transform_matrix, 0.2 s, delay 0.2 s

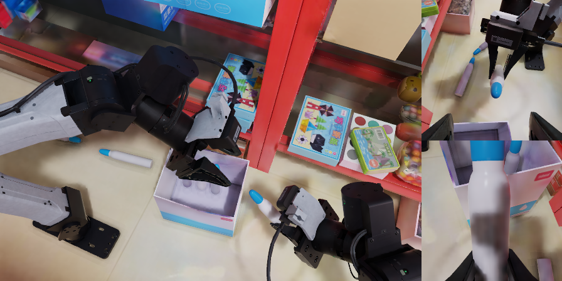R 145 -98 161, 16 75 -64, 99 -16 5, 22. L 161 19 283, 2 -83 -56, -99 -8 9, 59. Camera -78 -51 811, 45 19 -87, 39 -92 0
right matrix: 0.064 0.986 0.156 0.145 0.640 -0.160 0.751 -0.098 0.765 0.051 -0.641 0.161; gripper: 0.022
left matrix: 0.120 -0.993 0.020 0.161 -0.554 -0.083 -0.828 0.019 0.824 0.088 -0.560 0.283; gripper: 0.059

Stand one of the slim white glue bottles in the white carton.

right matrix: 0.018 0.984 0.175 0.152 0.541 -0.157 0.826 -0.087 0.841 0.080 -0.535 0.199; gripper: 0.000
left matrix: 0.101 -0.995 0.000 0.157 -0.539 -0.054 -0.841 0.013 0.836 0.085 -0.542 0.291; gripper: 0.058
